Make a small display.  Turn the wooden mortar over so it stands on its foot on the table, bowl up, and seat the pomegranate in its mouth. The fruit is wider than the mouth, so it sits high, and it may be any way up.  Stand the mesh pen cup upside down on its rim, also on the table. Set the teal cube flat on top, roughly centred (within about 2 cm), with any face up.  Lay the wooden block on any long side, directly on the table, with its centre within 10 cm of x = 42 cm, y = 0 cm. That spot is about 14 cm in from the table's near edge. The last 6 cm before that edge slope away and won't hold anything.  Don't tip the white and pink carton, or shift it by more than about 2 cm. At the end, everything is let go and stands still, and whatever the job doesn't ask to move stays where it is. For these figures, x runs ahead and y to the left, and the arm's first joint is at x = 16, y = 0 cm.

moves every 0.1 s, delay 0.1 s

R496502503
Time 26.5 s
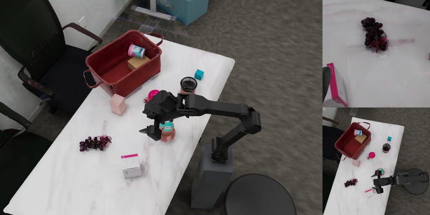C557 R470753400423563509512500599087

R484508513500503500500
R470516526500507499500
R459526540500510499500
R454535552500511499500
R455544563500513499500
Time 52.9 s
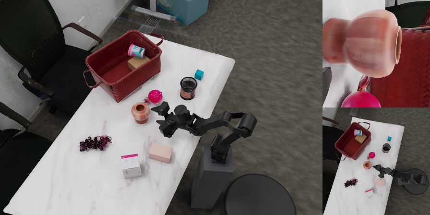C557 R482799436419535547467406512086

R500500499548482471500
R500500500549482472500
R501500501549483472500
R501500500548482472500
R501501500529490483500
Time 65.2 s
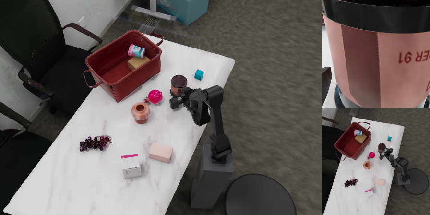C557 R516816487459523588591501542086

R511477477
R513470473
R508460481
R504453492
R502449497
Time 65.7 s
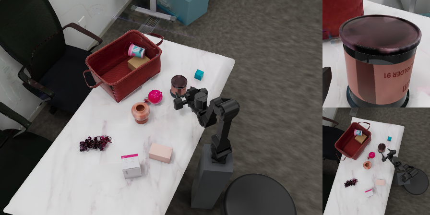C557 R520801478459523588591501542086

R500449497
R500449498
R501450499
R501460499
R500468499
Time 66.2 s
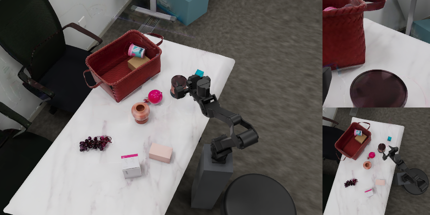C557 R520777478459523588591501542086

R501484500
R501495500
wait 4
R500501502499501500500
R501503508496503500500
R503506516492505501500
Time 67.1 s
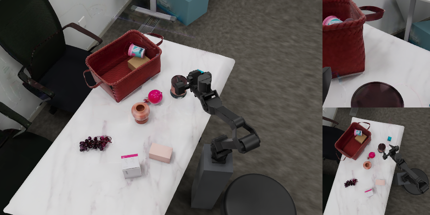C557 R521771478460524588591501541086

R505510523487508502500
R507515529483510502500
R509519533481513502500
R512523536480515502500
R515527537478517501500
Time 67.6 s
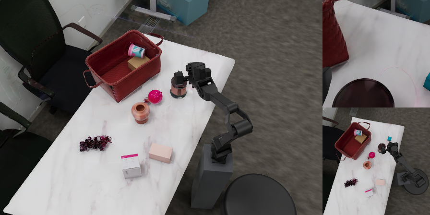C557 R524778491474546585597512523086

R517531535478518501500
R519533532478519500500
R521534529479519500500
R523535525481519499500
R523534521483519498500
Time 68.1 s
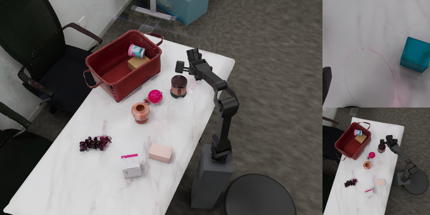C557 R533795507500575566598513486086

R522532516484517498500
R519528511486515498500
R517523508489512498500
R512517506492509498500
R507510503496506499500
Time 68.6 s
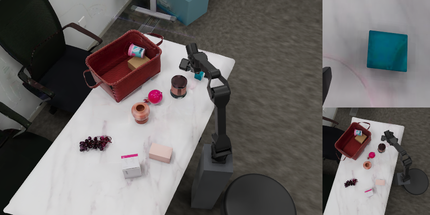C557 R543809513518588544591502459086

R503504502499503499500
hold
hold
hold
hold
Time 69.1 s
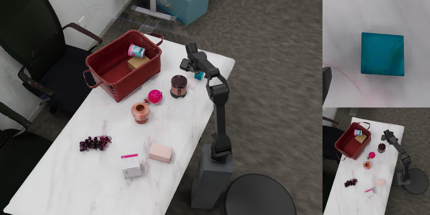C557 R544811513521589541590500456086

hold
R501504502500500500475
R502508503500500500475
R502509504500500500489
R502509504500500500510
R502508504
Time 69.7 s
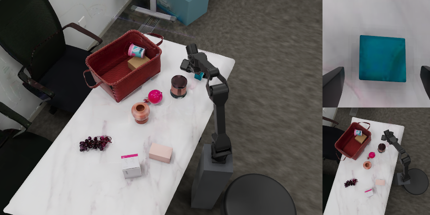C557 R545813514521589541589500455063

R502507503
R501506502
R501507502
R501505502499501500500
R501505502
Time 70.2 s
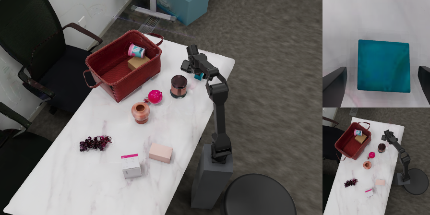C557 R545817516521589541589500455061

R500504502
R501505502
R501505502
R502505502
R501504502
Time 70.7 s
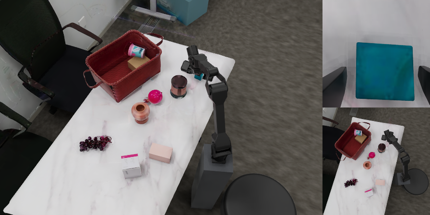C557 R546819516521589540589499454061

R501504502
R501505502
R501506501
R500503501
R500502500500500500460
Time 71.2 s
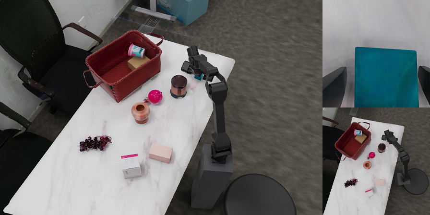C557 R547821517521589541589500454061

R500501501500500500460
R500501500500500500460
R500501500500500500463
R500501500500500500463
R500501500500500500463
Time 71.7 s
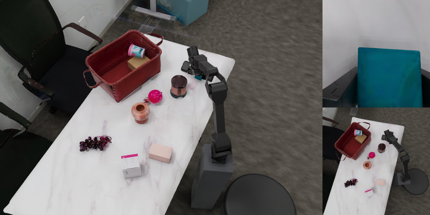C557 R546821518521589541589500454038

R500491499
R500481498
R493468495500499500490
R485461491501497500490
R480459487501496500490
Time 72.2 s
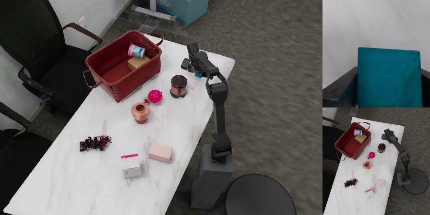C557 R545813516521589541589499455038

R478458486501495501490
R479458486500495501490
R479458486500495500490
R482466488500496500490
R486474491
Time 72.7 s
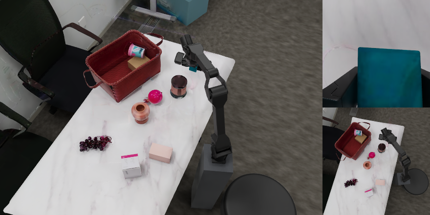C557 R534793510517589542593500463038

R494486496
R498495499
hold
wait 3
R493501495500498500490
R480504483500494500490
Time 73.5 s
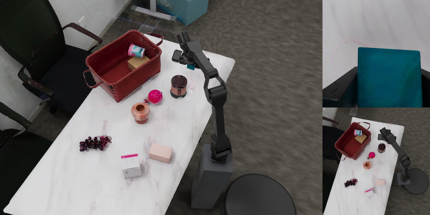C557 R532788508516589543593500464038

R465508469501490500490
R459512460500488500490
R465512460500489500490
R478508471500493500490
R491503487
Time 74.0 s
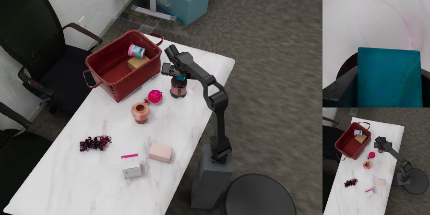C557 R516792492509589545598500481038

R499500498
hold
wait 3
R500501500
R500503500
R500505500
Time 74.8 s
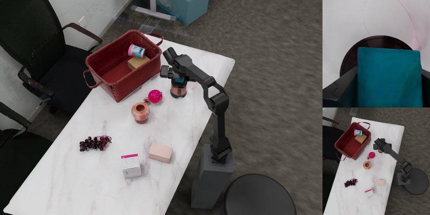C557 R515793490509589545598500482038

R500506500
R500504500
R500504500
R500504500
R500506500
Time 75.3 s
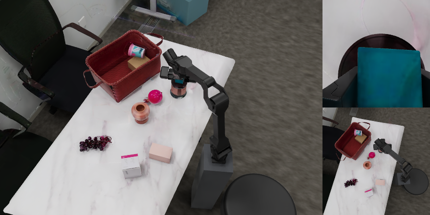C557 R515794490509589545598500482038

R500505500
R499503500500500500540
R500503500500500500540
R500503499500500500540
R500502499500500500525
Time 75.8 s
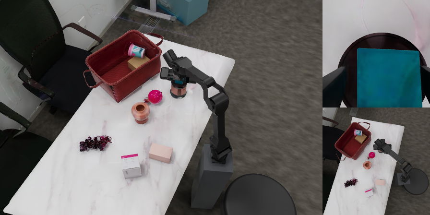C557 R515796491509589545598500481071

R500501500500500500505
hold
hold
hold
R499488497
R499477494
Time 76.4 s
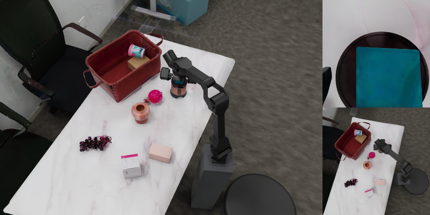C557 R515796490509589546598500481086

R494462491498500502500
R489454489497501504500
R484460491496502505500
R482471493495502505500
R489487497496501503500
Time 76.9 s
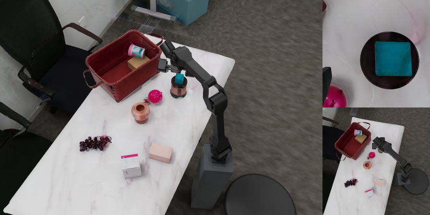C557 R510777487505590542598504479086

R496496499
hold
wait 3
R496504499499500501500
R486515496496503505500
R473529493492507509500
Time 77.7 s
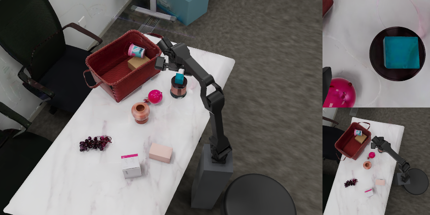C557 R507776486503592539597506478086

R463541487488511512500
R459547483486513513500
R460547480485514512500
R464544479485513510500
R473535481488511507500
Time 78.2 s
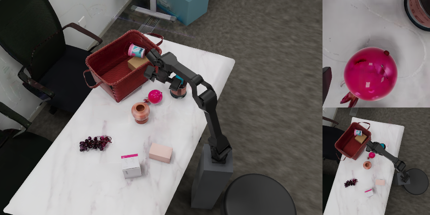C557 R489797478492598520588516456086

R483521487492507504500
R493508495497503502500
R498501499
hold
hold
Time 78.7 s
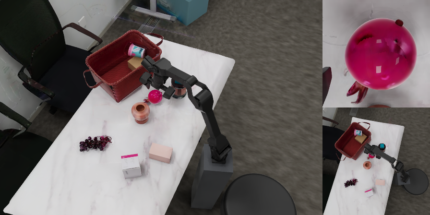C557 R484805474489599512583516447086

hold
R499504500
R499509502
R499511502
R499511501
R499509501
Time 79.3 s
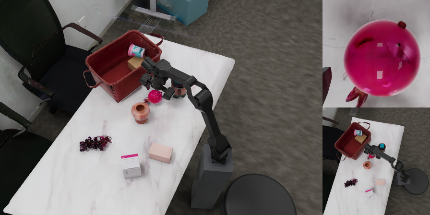C557 R483808474489599512583516447086

R499508501
R499508500
R499507500
R499506500
R500506501
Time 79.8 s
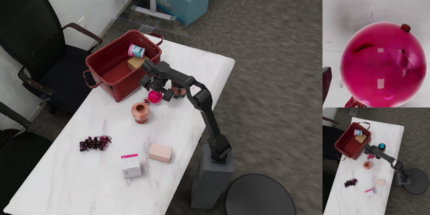C557 R483811475489599512583516447086

R500506501
R499505500
R499505500
R499506500
R500505501
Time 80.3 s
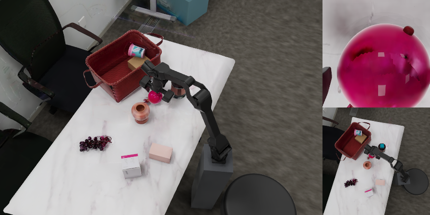C557 R483813475489599512583516447086

R500505501
R499506500
R499506500
R499504500
R500502500500500500460
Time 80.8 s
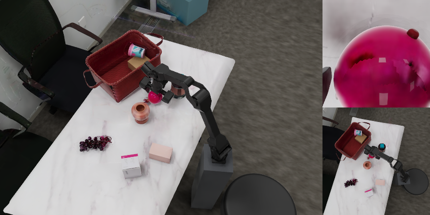C557 R482816475489599512583516447086

R500502500500500500460
R500502500500500500460
R500502499499500499460
R500501499499500499460
R499501499500500500460
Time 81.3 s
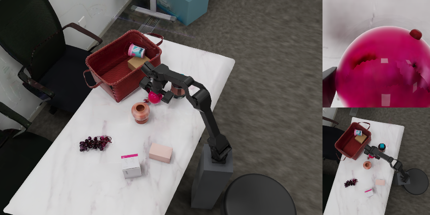C557 R482816475489599512583516447074

R501502499
hold
hold
hold
R500489500
R501477499
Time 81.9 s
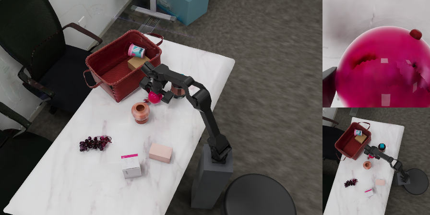C557 R482816475489599513583516447074

R500459500504500504490
R500448499507500507490
R500443500509500508490
R501443500509500508490
R500452500508500507490
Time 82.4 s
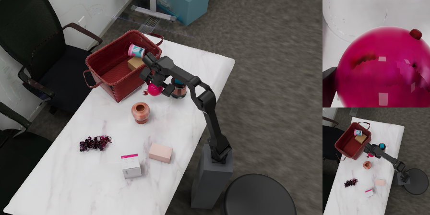C557 R482795475482596520582527449074

R499462500506500506490
R500479500503500503490
R500492500
R500498500
hold
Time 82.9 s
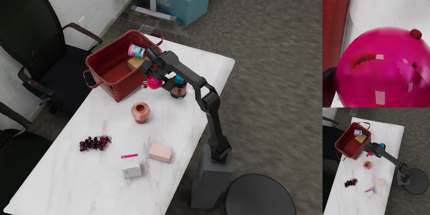C557 R482783475476593526580534450074

hold
R500497500
hold
hold
hold
hold
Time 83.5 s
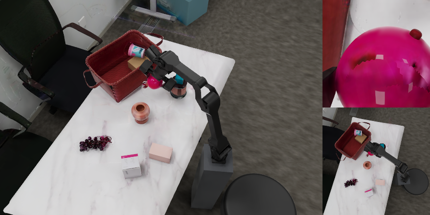C557 R482783475476593527580535450074

R493501493501495499490
R477505473503482497490
R461509449505467494490
R456511435506459492490
R462510437505462493490
R478508456504474495490
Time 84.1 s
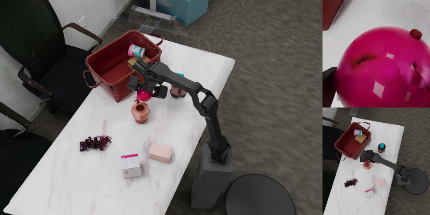C557 R468786455472594520595530493074

R492503482502489498490
R499501497
hold
hold
hold
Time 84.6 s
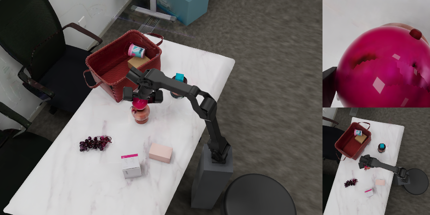C557 R464787447471594517596528509074

R500503500
R499504500
R500505500
R501505500
R500505500
R500505500
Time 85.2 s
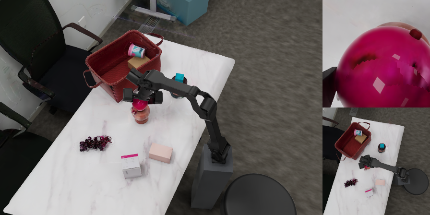C557 R464789447471594517596528509074

R500504500
R501505500
R500505500
R500505500
R500505500
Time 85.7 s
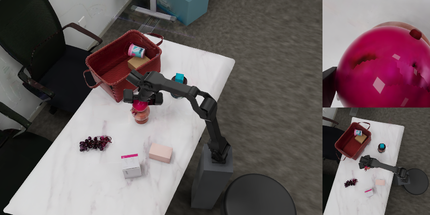C557 R464791447471594517596528509074

R500503500500500500514
R500502500500500500513
R501502499500500499513
hold
hold
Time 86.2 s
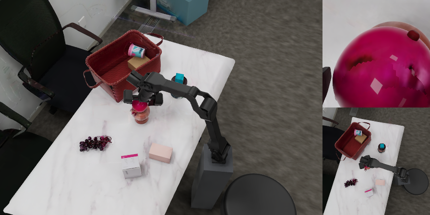C557 R464792447471594517596528509086

hold
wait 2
R503491500
R505483499
R509471498
R512463496
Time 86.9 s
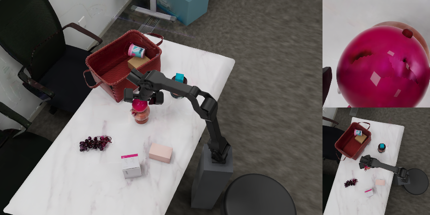C557 R465788447472594517596527509085

R516462493
R518465491
R516473492
R513480492
R507491495
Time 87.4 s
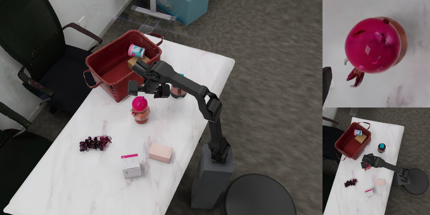C557 R472772444472594518596527509085

R502497498
hold
hold
hold
hold
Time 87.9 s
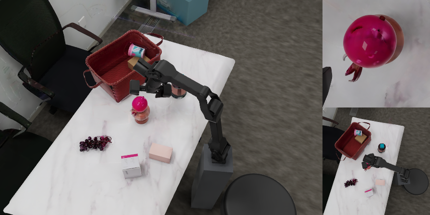C557 R473769443472594518596527509085

hold
hold
hold
hold
hold
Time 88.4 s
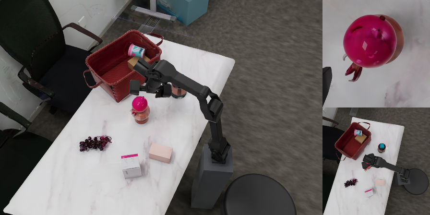C557 R473769443472594517596527509085

hold
hold
hold
hold
hold
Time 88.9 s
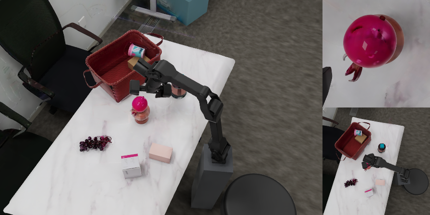C557 R473769443472594517596527509085

done
